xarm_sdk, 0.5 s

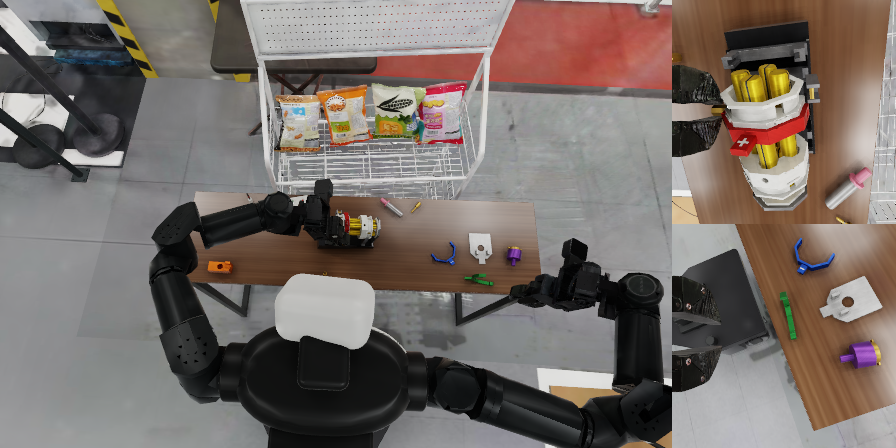R 228 -508 191, 3 20 -98, -36 -91 -20, 23. L 393 -20 106, -1 -31 -95, -4 -95 31, 11. Camera 4 -26 1327, 35 2 -94, 5 -100 -1
right.set_servo_cartesian([228.3, -508.4, 190.9, -168.5, 2.5, -21.0])
right.set_gripper_position(193)
left.set_servo_cartesian([393.2, -19.6, 105.7, 161.8, -0.1, -2.6])
left.set_gripper_position(97)

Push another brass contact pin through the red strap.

right.set_servo_cartesian([228.3, -508.2, 190.9, -168.4, 2.5, -21.0])
right.set_gripper_position(197)
left.set_servo_cartesian([396.3, -19.3, 107.7, 161.8, -0.2, -2.5])
left.set_gripper_position(225)
